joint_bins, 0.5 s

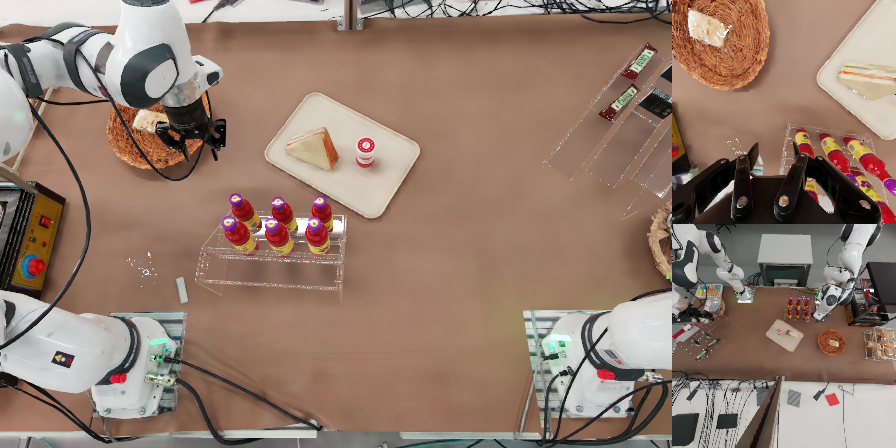R joints -19 -4 -3 -131 -2 113 -29, 403 -176 223, -22 7 -97, 10 -99 -9, 58. Camera -34 -499 1008, 33 3 -94, 0 -100 -3

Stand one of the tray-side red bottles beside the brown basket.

118 128 123 130 105 111 147 166
